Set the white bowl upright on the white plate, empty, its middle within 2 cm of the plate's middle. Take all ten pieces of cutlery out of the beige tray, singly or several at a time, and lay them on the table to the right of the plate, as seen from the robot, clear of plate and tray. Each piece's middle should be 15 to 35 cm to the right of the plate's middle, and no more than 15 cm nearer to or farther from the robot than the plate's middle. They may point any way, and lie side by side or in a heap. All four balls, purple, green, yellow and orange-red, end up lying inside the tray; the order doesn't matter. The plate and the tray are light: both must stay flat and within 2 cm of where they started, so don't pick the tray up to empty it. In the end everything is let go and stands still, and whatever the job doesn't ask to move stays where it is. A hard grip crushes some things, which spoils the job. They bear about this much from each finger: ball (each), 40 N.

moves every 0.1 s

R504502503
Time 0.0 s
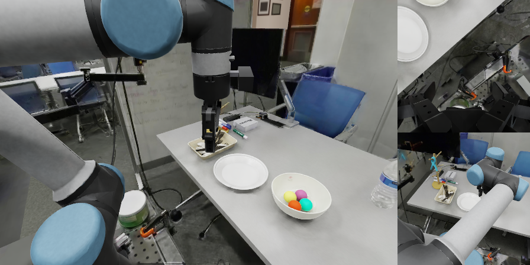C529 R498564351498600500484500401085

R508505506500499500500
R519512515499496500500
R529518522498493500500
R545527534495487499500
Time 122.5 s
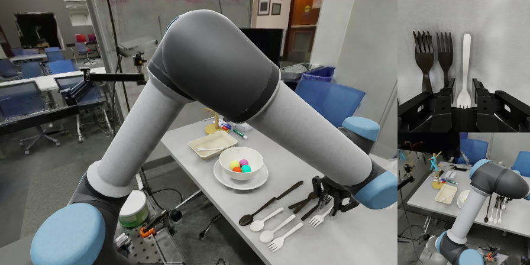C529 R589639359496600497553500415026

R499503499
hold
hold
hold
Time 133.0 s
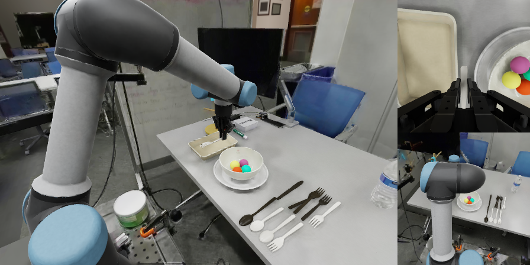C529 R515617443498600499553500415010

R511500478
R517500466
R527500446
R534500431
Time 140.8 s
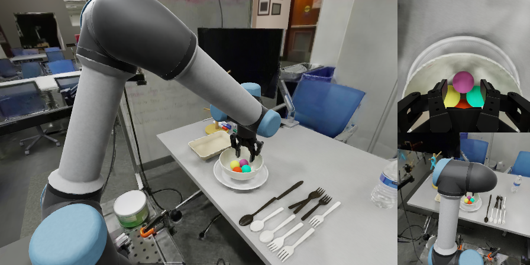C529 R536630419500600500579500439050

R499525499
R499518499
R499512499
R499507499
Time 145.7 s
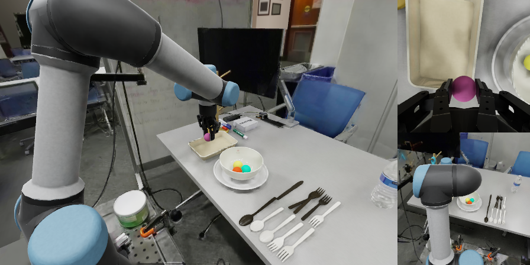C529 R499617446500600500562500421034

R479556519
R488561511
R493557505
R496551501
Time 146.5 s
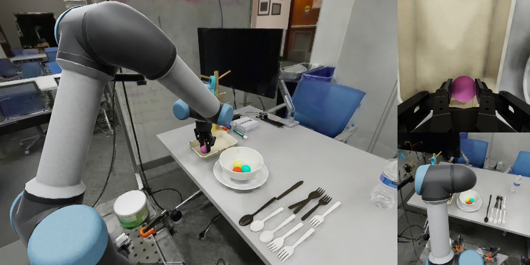C529 R495636450500600500562500421034

R498509498500500500516
R498507498500500500516
R498505498
R499504499
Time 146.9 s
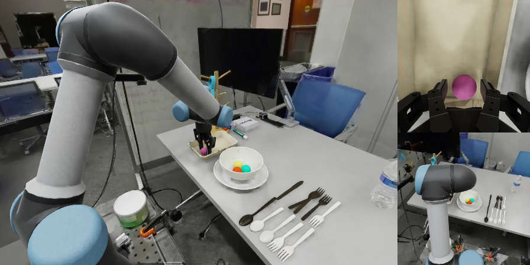C529 R495638450500600501562500421050

R499503499
hold
hold
hold
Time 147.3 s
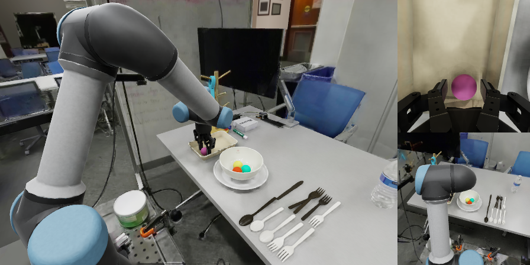C529 R494639450500600500562500421050

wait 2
R501493500
R501488500
R502471499
R503455498
R510443491500499500500
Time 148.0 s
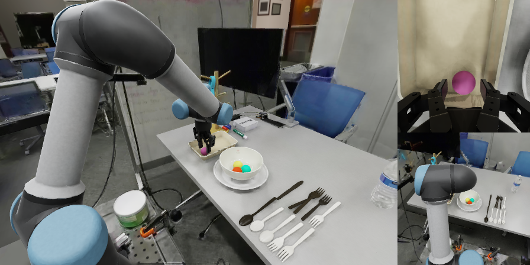C529 R494634449500600500562500421050

R518435484500498500500
R532444471500484500500
R545456460501471500500
R552471453501456500500
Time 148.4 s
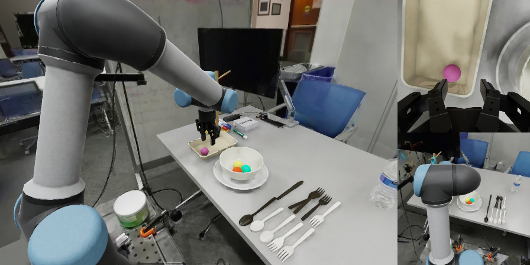C529 R500621443500600499570500429050

R555484449501446500500
R555492448501440500500
R555497449501436499500
R555499449501438499500
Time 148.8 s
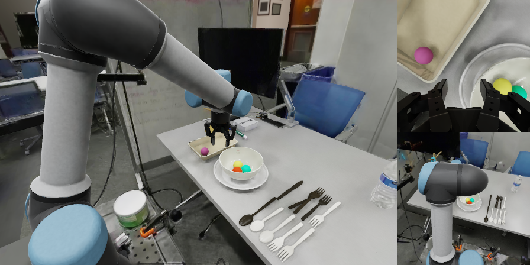C529 R513619431499600500595501469050

R555500449501440499500
R548500455500452499500
R541499461500464500500
R530499472500477500500
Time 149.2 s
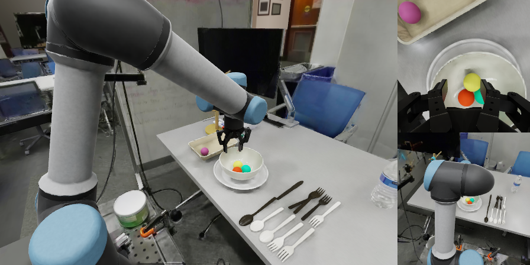C529 R524620421500600500599501511050

R522498480500486500500
R514498487500492499500
R508498492500496499500
R505497495
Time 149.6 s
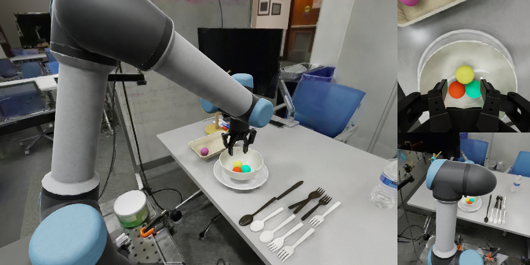C529 R528620417500600500598501520050

R503497497
R503497498
R503497498
R503497499
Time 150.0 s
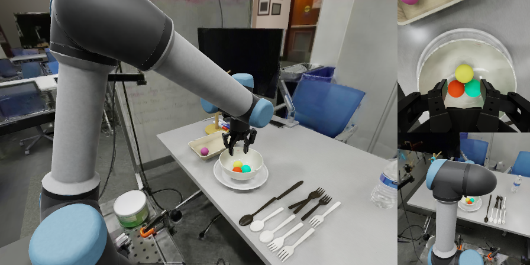C529 R528620417500600500598500521050

R502498499
hold
hold
hold
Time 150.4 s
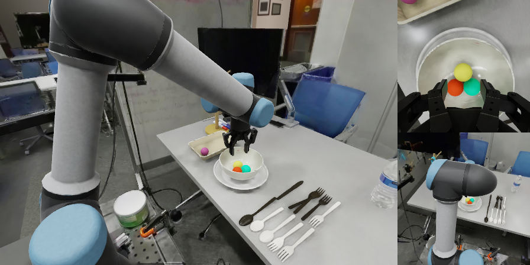C529 R529619416500600500598500521050

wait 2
R499504500
R499508500
R499520500
R499531500
R499540500
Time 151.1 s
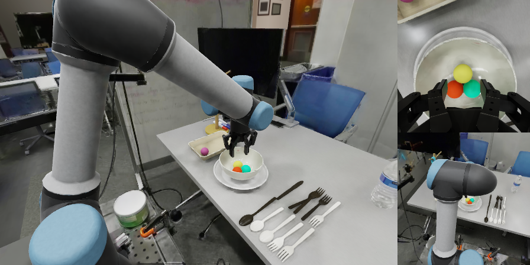C529 R529622416501600500598499521050

R499546500
R498543500
R498538500
R498528500
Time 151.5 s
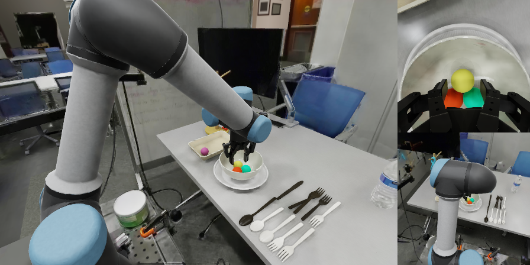C529 R529632416501600500598499521050

R498521500
R498514500
R498509500
R498506500500500501486
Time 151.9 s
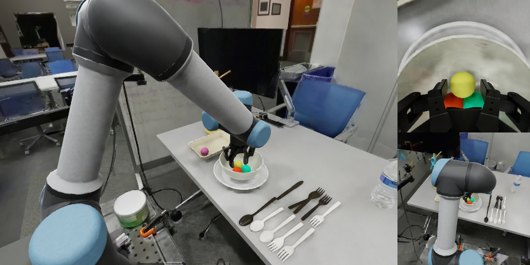C529 R529635416501600500598499521050

R498505500500500501486
R499504500500500501486
R499503500
hold
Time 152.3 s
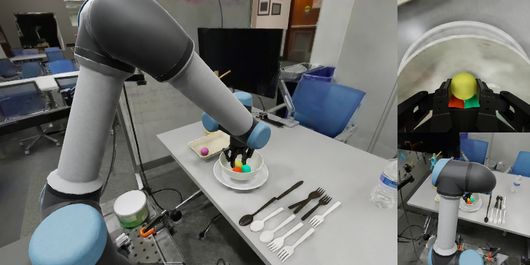C529 R528636416500600500598500521036

hold
hold
R500495500500501500500
R501490500500503500500
R501477500500511500500
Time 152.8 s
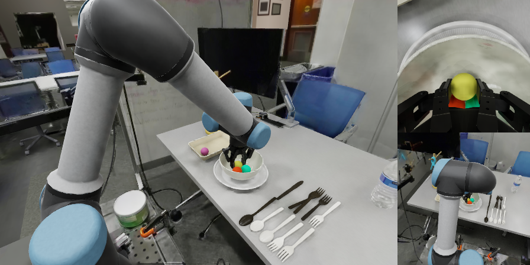C529 R528636416499600500598501520036

R501465500500519500500
R501452501500532499500
R500443502500542499500
R494442509500550499500
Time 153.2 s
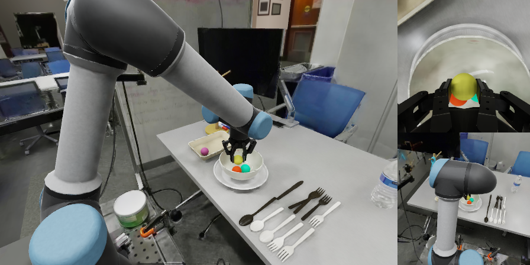C529 R528627416499600500600501497036

R487444516500554499500
R479456525500551499500
R472467532500548499500
R473478531500537499500
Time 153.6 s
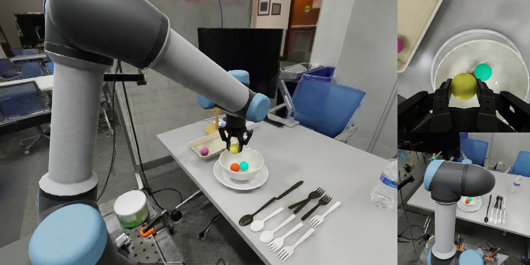C529 R524617421499600500590501455036

R475485528500528499500
R482490521501518499500
R487493515501511499500
R492494509501506499500
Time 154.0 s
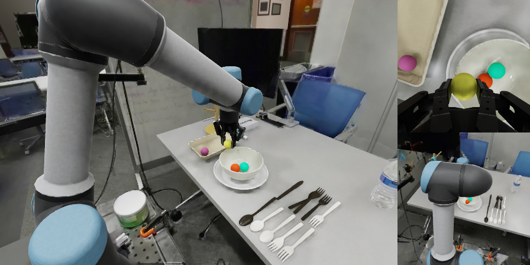C529 R519615426499600500580500440036

R496495506
R498495504
R499495503
R499495503
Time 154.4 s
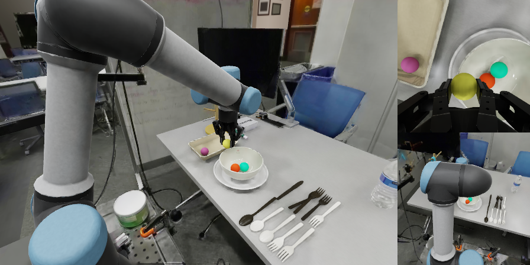C529 R518615427499600500578500438036

R500495503
R500496502
R501497501
hold
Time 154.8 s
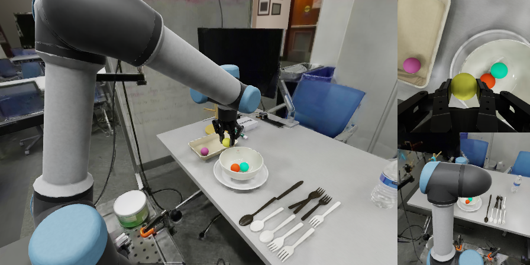C529 R518614428500600500578500438036

hold
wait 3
R497501504
R495501508
R487501522
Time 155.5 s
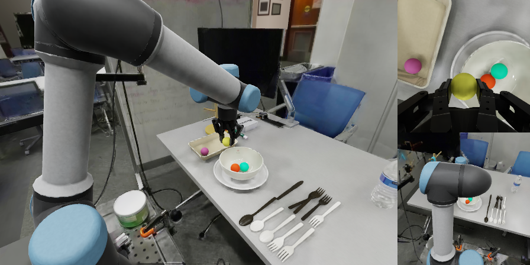C529 R518613429500600501579500438036

R480502534
R470503552
R463504565
R461513567
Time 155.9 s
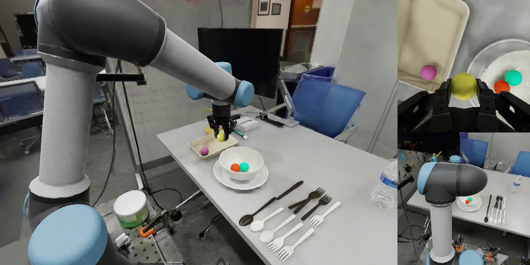C529 R513613437500600501579500438036

R462523565
R470537551
R477548537
R486557523
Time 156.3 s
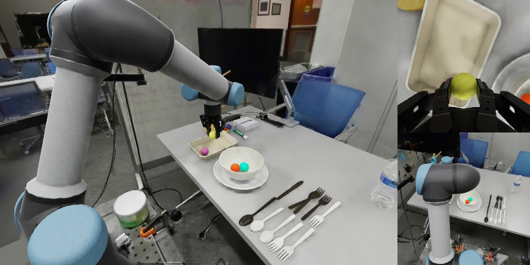C529 R505620453500600501579500438036

R491561513
R495556506
R496550502
R497538500
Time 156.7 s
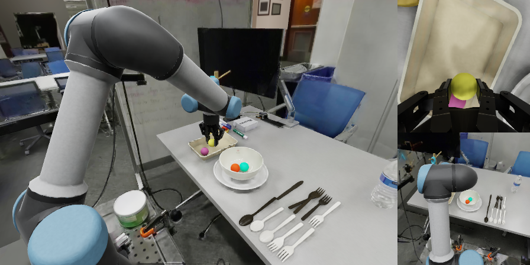C529 R504632456501600501579500438036

R497528499
R498519498499500501514
R498513498499500501514
R498509498499500501514
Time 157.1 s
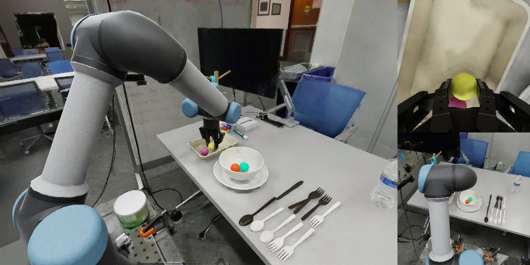C529 R504637456500600501579500438042

R498507498499500501514
R498506498
R498505499
R498504499
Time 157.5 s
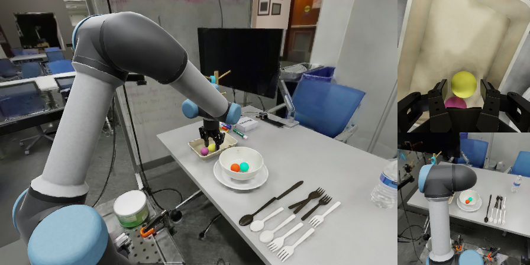C529 R504638455500600500579500438050

R498502499
hold
hold
hold
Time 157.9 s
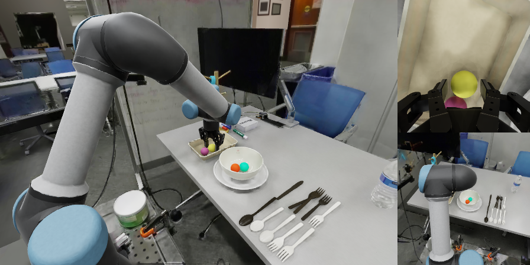C529 R503639455499600500579500438050

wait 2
R501494500
R501489500
R502474499
R503461499
R508447493
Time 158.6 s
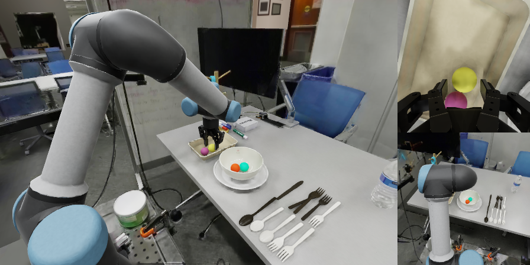C529 R503634455499600500579500438050

R513438487
R524444473501503499500
R534452461501506499500
R547468445501513499500
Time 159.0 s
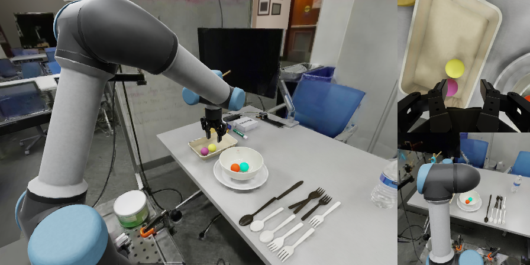C529 R507622449499600500577500437050

R556481432500518499500
R562491424500522499500
R564497420500525499500
R560500426500523499500
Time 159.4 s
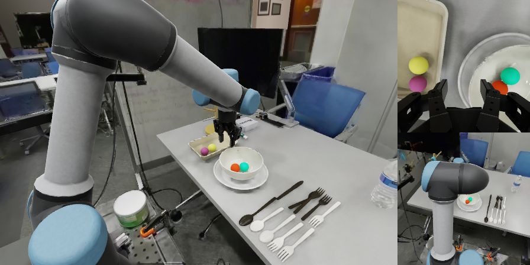C529 R520619432499600500566500425050

R555501432500520499500
R544500446500515499500
R535500457500510499500
R525499470500506499500
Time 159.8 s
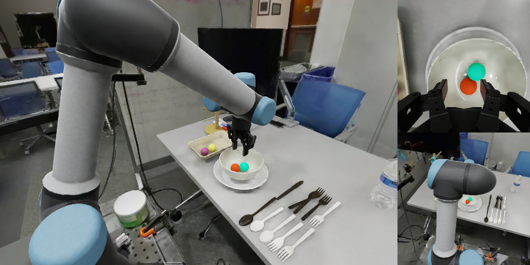C529 R531620419500600500555500417050

R518498479501504500500
R512498487
R508497492
R505497496
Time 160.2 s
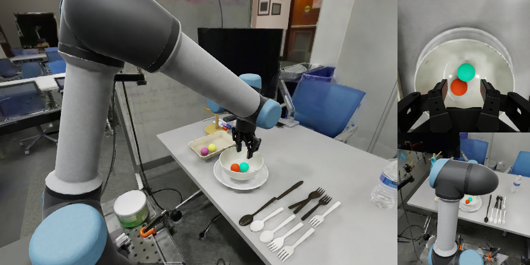C529 R534620415499600500553500415050

R504497497
R503498498
R503498499
R502498499
